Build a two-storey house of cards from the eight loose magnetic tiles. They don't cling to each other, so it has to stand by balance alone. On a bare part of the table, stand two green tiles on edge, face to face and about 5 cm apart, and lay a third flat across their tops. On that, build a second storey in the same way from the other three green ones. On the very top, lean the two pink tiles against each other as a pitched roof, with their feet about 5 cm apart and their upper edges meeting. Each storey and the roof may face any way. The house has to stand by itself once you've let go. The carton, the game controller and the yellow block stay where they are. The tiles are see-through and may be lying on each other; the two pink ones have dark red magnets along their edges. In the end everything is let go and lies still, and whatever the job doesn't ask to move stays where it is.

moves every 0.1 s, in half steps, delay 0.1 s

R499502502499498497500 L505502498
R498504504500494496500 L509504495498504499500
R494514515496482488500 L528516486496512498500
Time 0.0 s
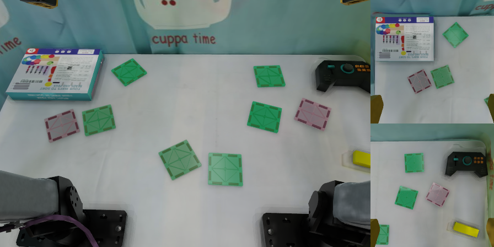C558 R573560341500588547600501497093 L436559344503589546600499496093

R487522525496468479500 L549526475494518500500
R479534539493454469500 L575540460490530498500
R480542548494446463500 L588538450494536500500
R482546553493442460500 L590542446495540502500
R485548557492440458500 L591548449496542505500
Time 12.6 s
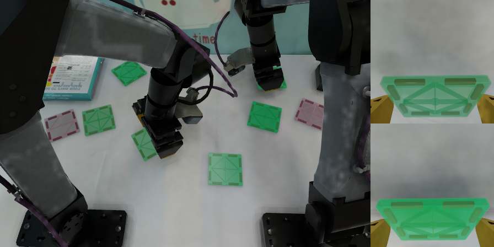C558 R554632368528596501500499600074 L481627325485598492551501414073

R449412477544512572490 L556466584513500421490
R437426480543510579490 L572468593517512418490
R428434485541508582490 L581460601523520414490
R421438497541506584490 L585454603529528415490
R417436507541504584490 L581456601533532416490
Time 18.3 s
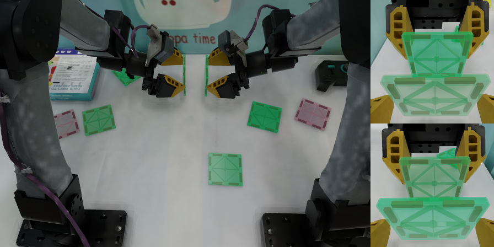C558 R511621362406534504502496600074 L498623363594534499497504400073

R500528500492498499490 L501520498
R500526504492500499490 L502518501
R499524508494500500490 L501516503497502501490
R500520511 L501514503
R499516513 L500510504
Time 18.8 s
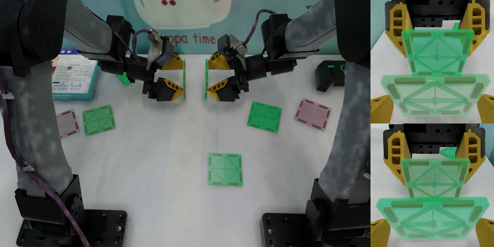C558 R511624361406534503502499600074 L498625362594534498497501400073

R499514513 L501504507
R499510513 L501504507
R499510513 L501502507
R500510511 L501502507
R500510511 L501502507
R500510511 L501502507
R500512511 L501502507
R500510511 L501502507
R499510508 L502502505
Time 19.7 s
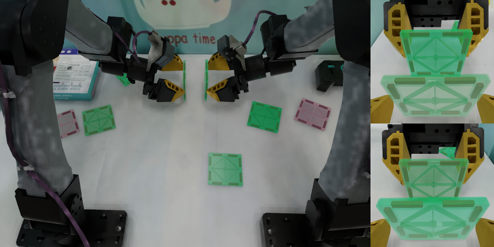C558 R511624362406534502502499600074 L498626363594534498497502400073

R499508508
R500506506
R500506506
R500508506
R500506506
R500506506
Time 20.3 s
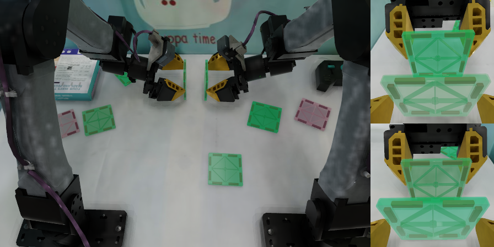C558 R511625362406535502502499600074 L498626363594535498496503400073

R500508506
R500508506
R500508506
R500506506
R500506506
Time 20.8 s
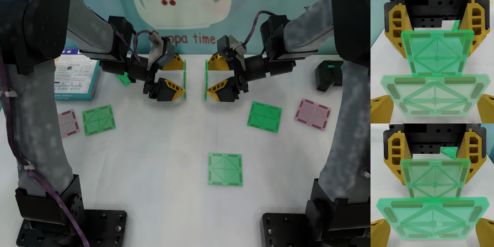C558 R511625362406535502502499600074 L498626363594535497496502400073

R500506506
R500504506
R500504504
R500504504
R500506504
R500506504
R500506504 L499502502
R500508504
R500508504 L500504500498498499490
R499508502
R499504502498500499521 L500502500498500499521
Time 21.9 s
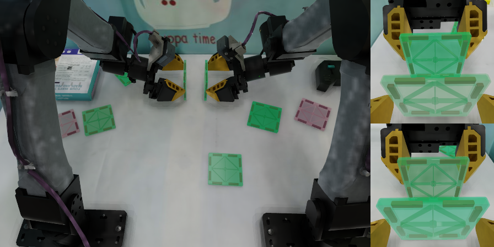C558 R511626363406535502502500600074 L498626363594535497496502400073

R499504502500500500521 L498502499498500499521
R499504502500500500519 L500502500500500500518
hold
hold
R500504500
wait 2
R506502500498502499500 L494500500500498500500
R511500500 L489498500
R530496500499510497500 L470492500499490502500
R550490499500516496500 L452486502499484502500
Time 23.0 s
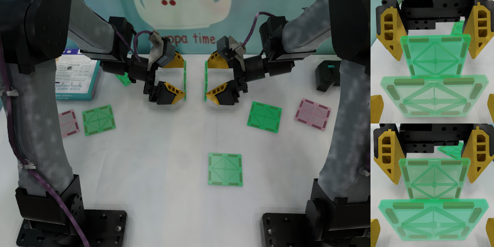C558 R511626363406534502502500600093 L498626363594534497496502400092

R571488486497524481500 L418464498497472512500
R584482476498530469500 L394440499500462520500
R581478462500532448500 L376416500501454535500
R578486453495532433500 L369414497498448547500
R581504441489532422500 L375444489486450550500
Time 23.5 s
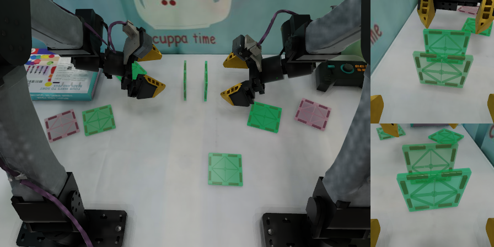C558 R523622359414548516517497599093 L480614365588543518518506402092

R588520435485534418500 L385476480473452549500
R595530429483534415500 L415506475471464538500
R597534423482534414500 L439512481475474529500
R596532425483530415500 L461500490487482521500
R592530426483526415500 L471490497496488516500
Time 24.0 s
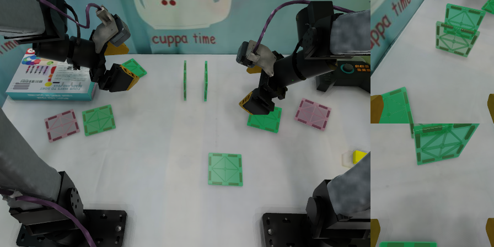C558 R536622350446580526530489595093 L467613362575561526534498406092

R580530438483520426500 L477484503501490513500
R572528448484516439500 L478482506502490510500
R557534461482514456500 L480480507504490510500
R547538470481510468500 L480480507505492509500
R534542475480508476500 L480480507505492509500
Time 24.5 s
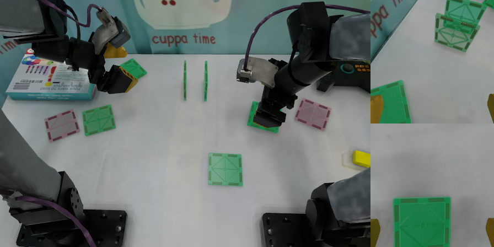C558 R543625344471593522531487594093 L466613362574563526535497406092

R528546479478506480500 L480480507505492509500
R524532484485506483500 L480480507505492509500
R524518490491506485500 L482480508505492509500
R521506496496506488500 L482480508505492509500
R521504496496504488500 L482480508505492509500
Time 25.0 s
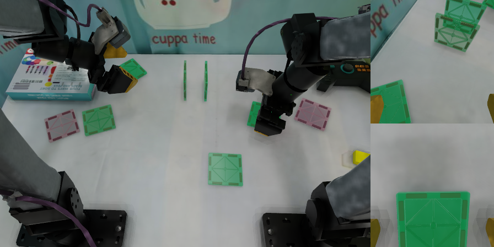C558 R544632341475596513531495595093 L466613362574563525535497406092

R520502498497504486500 L482480508505492509500
R520500498499504487500 L482480508505492509500
R520500498499504487500 L482482506506492507500
R520498498499504487500 L487490505504494506500
R520498498499504487500 L493498501
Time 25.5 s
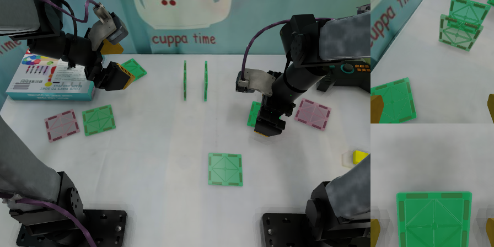C558 R544633341475596513531496595093 L465611362571564529538500407092

R520498498499504487500 L497504501
R520498498499504487500
R520498498499504487500
R519498497498504488500
R513498499499504491500
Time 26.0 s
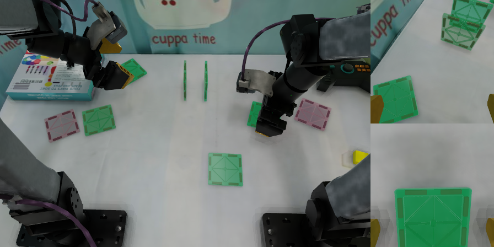C558 R546633341478597512532495595093 L464610362570565530539501408092

R509498499
R504496500
R503496499
R502496501
R502496501
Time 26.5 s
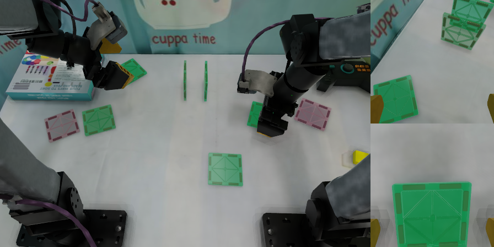C558 R546633341480597512533495594093 L464611362570565530539500408092

R502496501
R502496501
R502496501
R502496501
R502496501
R500496500
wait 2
R500502500499500502500
R502508501496500500500
R502510501
R502516501493500501500
R502524496491500501500
R502526494488500502500
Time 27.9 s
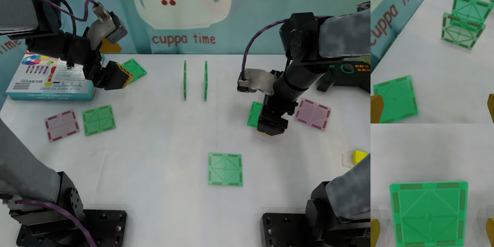C558 R547633341481598511533496594093 L464611362570565530539500408092

R502524496489500500500
R501520498491500501500
R502518496493500501500
R503516493493500501500
R502514494
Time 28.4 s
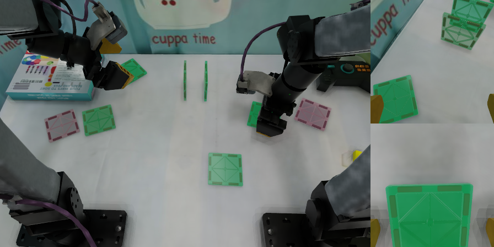C558 R547635341481598509533498594093 L464611362570565530539500408092

R502514494
R502514494
R502514494
R503514493
R500510494
R500508496
R500508496
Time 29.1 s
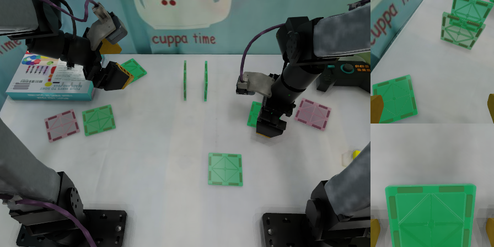C558 R547636341481598507533499594093 L464611362570565529539500408092

R500508496
R500508496
R500508496
R500506496
R499504497
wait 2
R499500497499498502460
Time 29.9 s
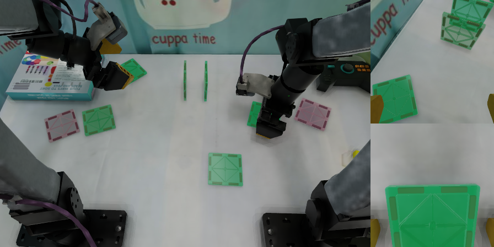C558 R547637341481598506533500594093 L464611362570565529539500408092

R499500497499498502460
R499500497499498502460
R499500497499500502460
R499500497499500502460
R499500497499500502460
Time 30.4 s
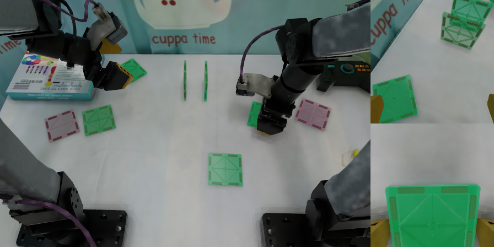C558 R547637341481598506533500594073 L464611362570565529539500408092

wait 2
R499496497502498501490
R499490497504498502490
R496470500512498503490
R493450501521498502490
R468420515524490504490
R445406523524484504490
R406406539514474504490
R378400558511470505490
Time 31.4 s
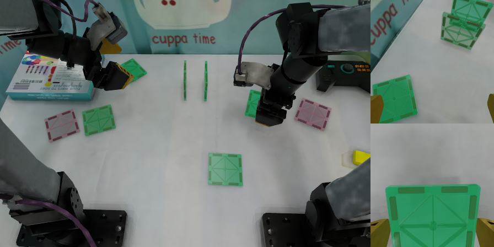C558 R540624345479597515525490596073 L464611362570565529539500408092

R366408567505472504490
R365432559496476500490
R374458547488484497490
R383468542486488496490
R414480529487494495490
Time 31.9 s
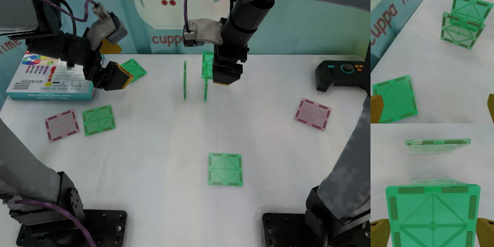C558 R511609361474595514505487599074 L464611362570565529539500408092

R440490518489498495490
R474510500488502493490
R490524494488504493490
R497534492488504493490
R495536496490504494490
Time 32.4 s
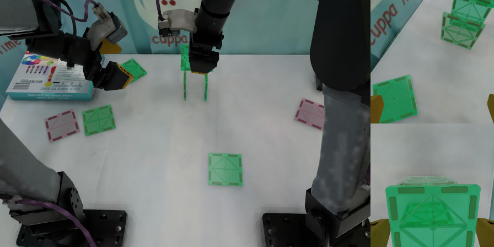C558 R505610363476597507503494600074 L464611362570565529539500408092

R494526500493502495490
R493514501
R492504503
R492500503
R492500503
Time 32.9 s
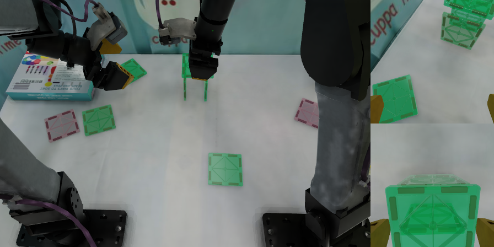C558 R505614363478598503503498600074 L464611362570565529539500408092

R492500503
R492500503
R492500503
R492500503
R495500502
hold
R500502504
R501502503
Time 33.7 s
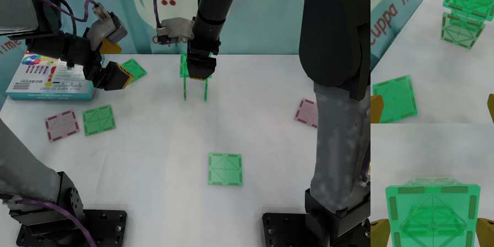C558 R504613363478597503504497600074 L464611362570565529539500408092

hold
hold
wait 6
R499508502
R499512502499500497490
R500516500
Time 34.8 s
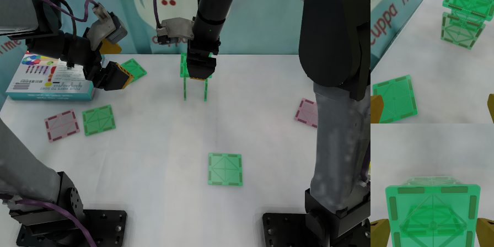C558 R504614363479598504504497600074 L464611362570565529539500408092

R500518500496500498490
R499516502
R499514502498500499490
R499512502
R499510502
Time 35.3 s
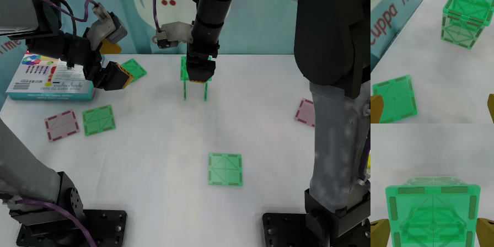C558 R504616363480598501504499600074 L464611362570565529539500408092

R499506502
R499504502
R499504502
R499504502
R499504502
R499504502
R499504502
R499504502
R500504500
R500504500
R500504500
R500504500
R500504500
R500504500
hold
R501504498
R501504498
R502504496
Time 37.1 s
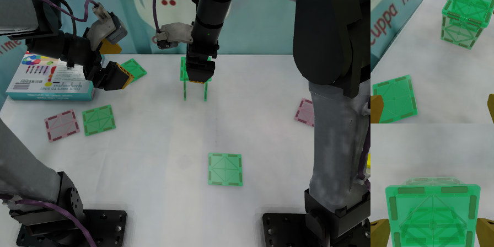C558 R504617363480598502504499600074 L464611362570565529539500408092

R502504496
R502504496
R502502496
R502502496
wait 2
R501504498
R501506498496500498490
R501504498
R501504498
R500498500500500500521
R499498502500500500521
R500500500498500499519
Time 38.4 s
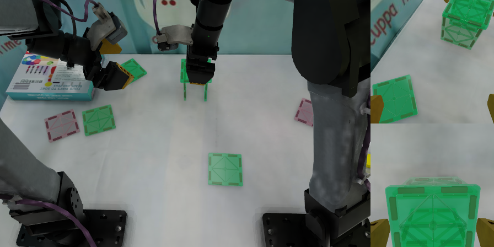C558 R504618363481598501504500600083 L464611362570565529539500408092

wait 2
R499496502
R499494502
R498494504
R498488504502500501500 L498500499499500502500
R498484504504500502500 L497500497498500506500
R500466500507500503500 L488504486496496520500
R500446496513502505500 L481506479494492534500
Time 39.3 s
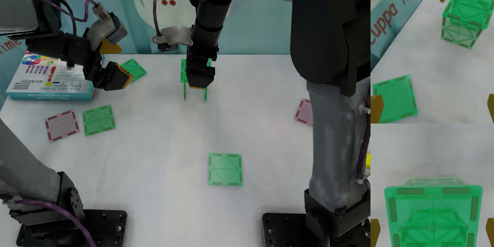C558 R504619363481598500504501600093 L464611362569566530539501408092

R507434468514506502500 L471508466493488549500
R515422443515512500500 L467514454487486557500
R524428406516516494500 L457528447480484563500
R531444385514520488500 L451538445477482566500
R538474368511520483500 L446546443473484569500
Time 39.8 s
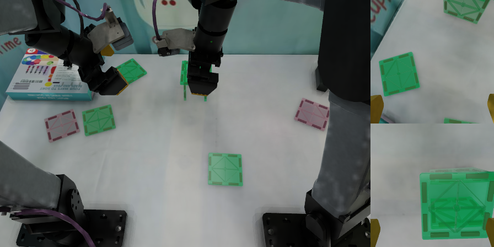C558 R507612348485599504508497600093 L459612356542585531542512410092

R540494367510520480500 L442546441472486573500
R544518369509518478500 L440546442473490575500
R543532375511514474500 L436548441471492579500
R541546385510508472500 L436548441469496580500
R538552394510502470500 L434548444468500582500
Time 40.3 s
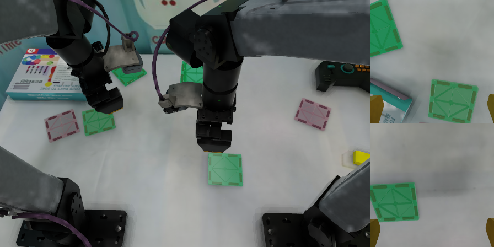C558 R514620316504600502510498599093 L454619348503598519538517409092

R530542428511502474500 L441546454469502569500
R520528456513502479500 L447542461471502559500
R511520489509504484500 L458536472475500544500
R507524503504504484500 L466538477476498531500
R510530506497504481500 L475538481476498522500
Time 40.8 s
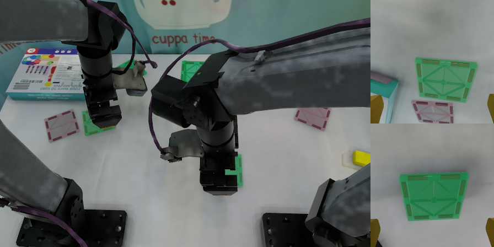C558 R518628305519598503507495600093 L449627343476597506531513406092

R508528506497502481500 L480536485475500518500
R503514508499502487500 L485526489480500516500
R498502510502500494500 L487514495486500514500
R493492512 L487500499493500512500
R492486514 L488496502494500510500
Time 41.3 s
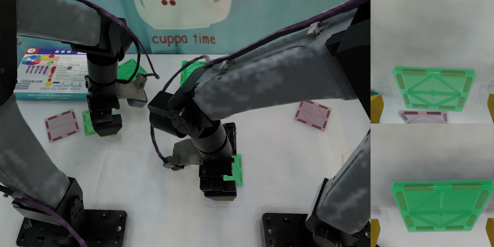C558 R520634304529596498508499600093 L448632341473596497531506405092

R493486512 L489496500494500510500
R493486512 L489496500494500510500
R493486512 L487496499494500510500
R493486512 L487498499494500510500
R493486512 L487498499494500510500
R493486512 L487498499494500510500
R496488509 L487496499494500510500
R500492504 L487498499494500510500
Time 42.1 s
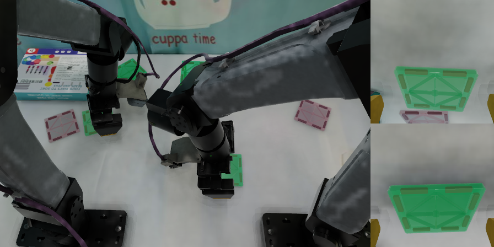C558 R518633306527596500508497600093 L448632341472596497531506405092

R504494502 L490498498494500510500
R504494500 L492498494494500508500
R504494500 L491498496494500508500
R503494499 L492498494494500508500
R503494499 L492498494494500508500
R503494499 L493498495494500508500
R504494500 L493498495493502506500
R504494500 L493498495493502506500
R503494499 L493498495493502506500
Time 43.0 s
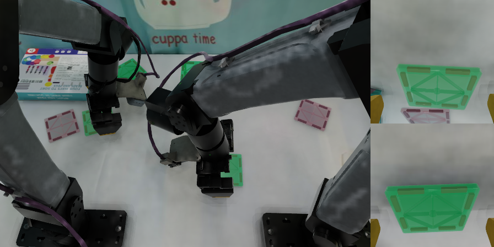C558 R518633306527596501508497600093 L447632341471596497531506405092

R503494499 L493498495493502506500
R504494500 L493498495493502506500
R505494498 L493498495495502507500
R505496498 L494500498495502507500
R505496498 L495500496496502505500
R505496498
R505496498
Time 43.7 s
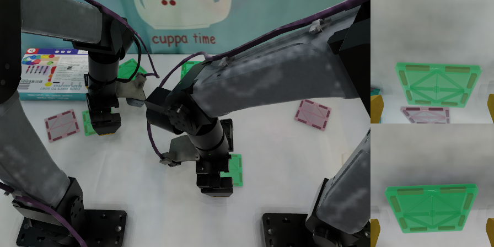C558 R518633306527596501508497600093 L447632341470595495531505405092

R505496498
R505494498
R509500495497500492500 L500506500494502504500
R511506494492500488500 L502514501492502503500
R511506494492500488500 L502514501495502502500
R514512493493500486500 L502512496495500502500
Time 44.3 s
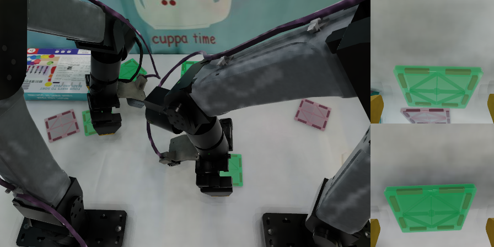C558 R518633307529596500508497600093 L447634341468594492530502405092

R515514491493500486500 L501512498495500502500
R511516494492500488500 L501514498
R507516494494500489500 L499514497495500502500
R503512497495500491500 L500510500
R503510499496500494500 L500506500
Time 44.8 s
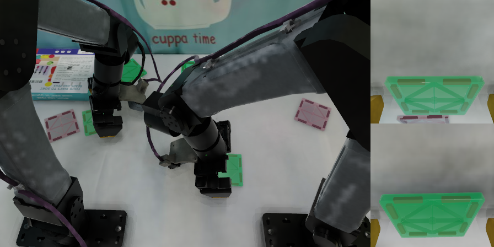C558 R518636306533594498508499600093 L447636341467594489530500405092

R503508497 L501504503
R506506496
R506506496
R506506496
R506506496
R506506496
R506504496
R503502497
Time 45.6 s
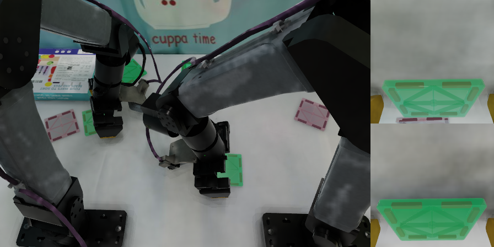C558 R518637306534594498508500600093 L447636341467594489530499405092

hold
hold
hold
R503500499498500499460 L501500503500500500460
R503500499498500499460 L499502502500500500460
R503500499500500500460 L500502500500500500460
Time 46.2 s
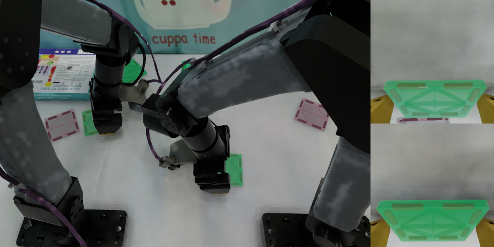C558 R518637306534594497508500600074 L447636341466594489530499405073

R503500499500500500460 L500500500500500500460
R503500499498500499460 L500500500500500500460
R503500499498500499460
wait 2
R503494499501500503490 L500496500503500499490
R501490498 L500490500
R500468500507500514490 L502468501513498495490
R501448503514502523490 L504448502524498490490
R499426517521508533490 L518424508535498473490
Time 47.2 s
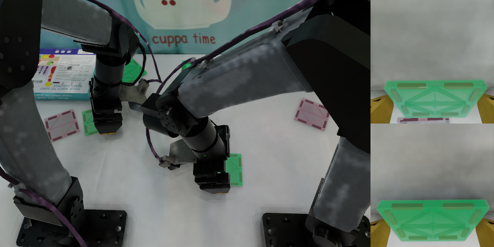C558 R517634307530595500508498600074 L447634342467594492530502405073

R506420528524514536490 L530414510541496459490
R511428546521522533490 L550420514539498443490
R513434557520526530490 L563432520535504432490
R507436566513526536490 L577440523533510427490
R493430575512524548490 L586440527532516424490
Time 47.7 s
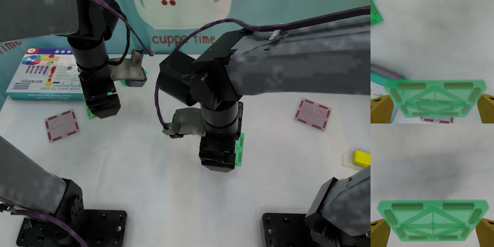C558 R519621316512599511524487596074 L453618345493599514535516408073

R481424581509516567490 L592436534532522424490
R471422581507508581490 L593430537532526424490
R458424584511494589490 L594426539531528426490
R445420590517484594490 L596418545533530427490
R439418594526474593490 L597412549533532425490
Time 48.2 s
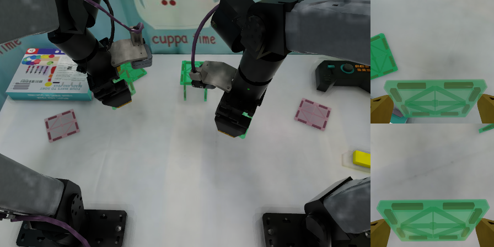C558 R523612330480598509543501590074 L466612348531593522532511406073

R438414598533468592490 L596406555533534425490
R439416600538462590490 L594412555529538425490
R442420602542460587490 L593422552526540426490
R447424601546456586490 L592426545523542425490
R449418600551456586490 L589424541523542425490
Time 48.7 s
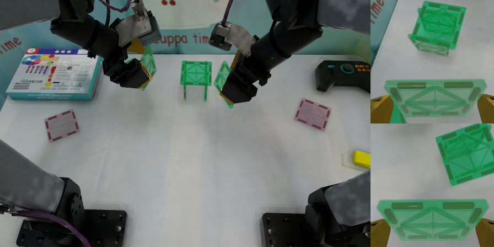C558 R520606344442581512533510594074 L479604355563575520521509403073

R455416596558454585490 L584422542523542425490
R460414590560454584490 L580422538523542425490
R464422570556460573490 L567430526521536435490
R470432552550466562490 L554436516519530443490
R471448529537474546490 L543454505516524457490
